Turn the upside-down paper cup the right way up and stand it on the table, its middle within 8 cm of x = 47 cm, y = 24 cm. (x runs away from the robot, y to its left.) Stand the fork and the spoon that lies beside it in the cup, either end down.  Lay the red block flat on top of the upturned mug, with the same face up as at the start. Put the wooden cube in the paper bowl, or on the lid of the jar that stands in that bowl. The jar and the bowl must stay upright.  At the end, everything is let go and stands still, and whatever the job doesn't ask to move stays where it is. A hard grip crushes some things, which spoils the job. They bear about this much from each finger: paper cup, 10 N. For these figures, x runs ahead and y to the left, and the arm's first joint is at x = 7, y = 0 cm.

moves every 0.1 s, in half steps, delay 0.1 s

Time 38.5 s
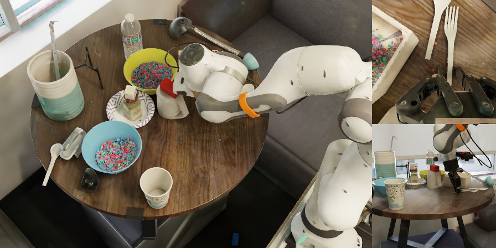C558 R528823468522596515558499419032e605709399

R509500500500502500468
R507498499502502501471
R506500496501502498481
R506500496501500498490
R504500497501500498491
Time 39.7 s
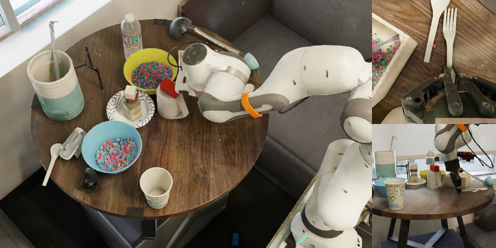C558 R529821467522596515557500418009e610709397

R447358433500526538491
R429352402498536552491
R421356381495542562491
R418370369494544565491
R415386365494546570491
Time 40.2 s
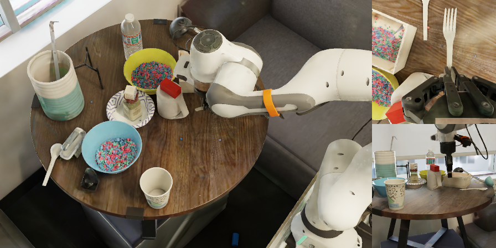C558 R515794451492598516531518407009e627711390

R412396363494548574491
R412402363493550576491
R412408363493550576491
R414410364495550577491
R413414366495552577491
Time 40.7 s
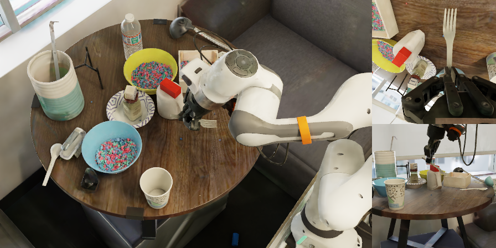C558 R498777429456587523494523403009e641716380

R413418371495554577491
R412430377495554577491
R411438383496556575491
R425470410497548563491
R439496436499540550491
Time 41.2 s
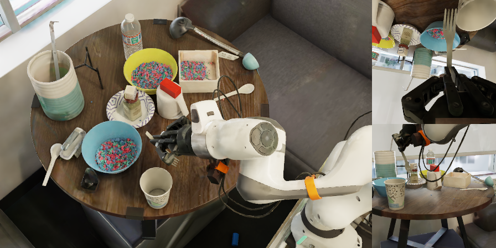C558 R481764400429557542452505412009e641722359

R463502471501524531491
R480498495501514516491
R489490506500506509491
R491486505
R490490502
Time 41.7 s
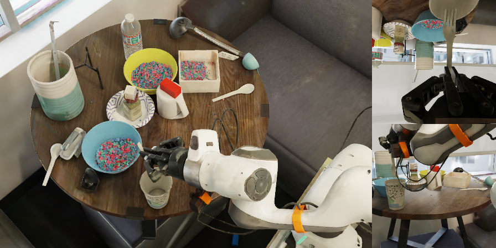C558 R478765398428550548445501417009e637727346

R490492502
R491494500
R492496498
R493498497
R493498497
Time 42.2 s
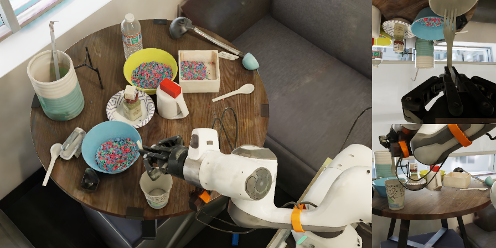C558 R478764399427549549445500417009e636727346

R495498496
R495498496
R496498498
hold
hold
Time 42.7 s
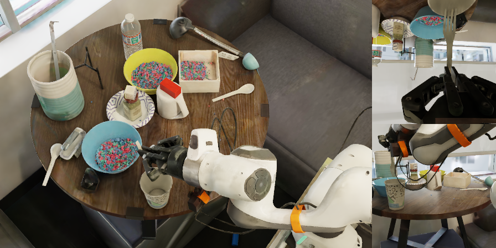C558 R477764398427548549445500417009e636727345

hold
R500504500
hold
hold
hold
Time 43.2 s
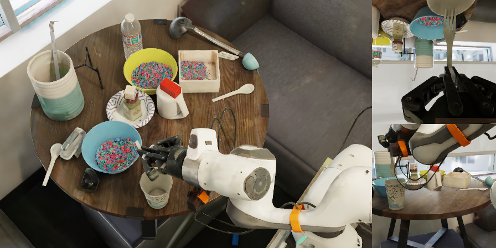C558 R477764398427549548445500417009e635727345

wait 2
R502530496
R505560494
R504594495
R507616499
R508614506
R509606509
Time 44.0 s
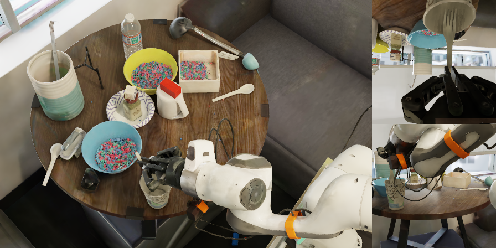C558 R477779396428550548445501416009e631728342

R507580508
R507562508
R506534505
R506516505
R506504505500500504514
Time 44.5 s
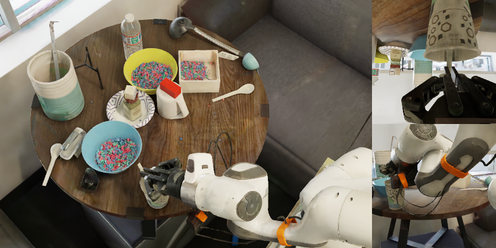C558 R477790397428550548445501417009e626729337

R507502503500500504512
R509502504500500504512
R508502506
R506500505
R505498504
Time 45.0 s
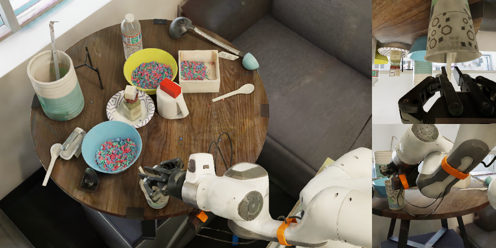C558 R477791397427550548445500416021e626730337

R504496502
hold
hold
hold
hold
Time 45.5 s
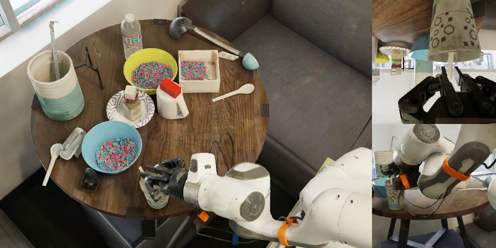C558 R478790397427548548445500417021e627731337

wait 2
R512484503496504498500
R523468507494508499500
R553466538478526501533
R578470563463540503533
R601490592450554503530
R613510608443562504520
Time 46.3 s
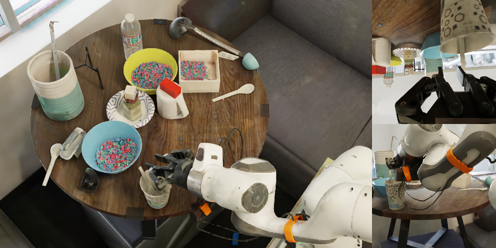C558 R486785406435554554431488429043e633730340

R617526617438566504511
R616536619436568505500
R615542618435568507500
R613544617433568506500
R609546620434568504500
